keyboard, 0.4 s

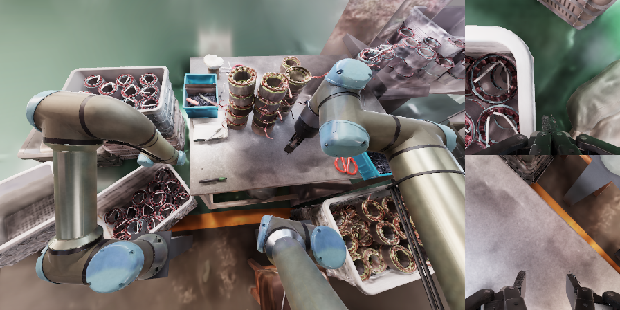R 253 512 287, 1 100 1, -65 1 -76, 48. L -374 1007 425, 3 100 -4, 75 0 66, 0. Camera 1496, 5 90 43, 100 -5 0

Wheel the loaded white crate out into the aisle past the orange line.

L> a1 f22 w3 q1
